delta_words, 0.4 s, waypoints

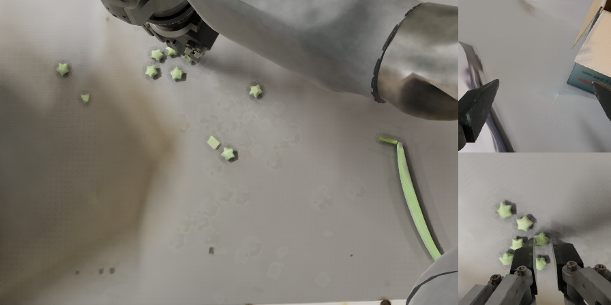R -112 842 308, 1 100 0, 88 0 -48, 18. L -774 602 163, 41 59 70, 87 -1 -50, 88. Camera 857, -8 97 22, 100 8 0

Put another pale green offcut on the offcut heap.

R up 15 near 6 ccw 6 open 1
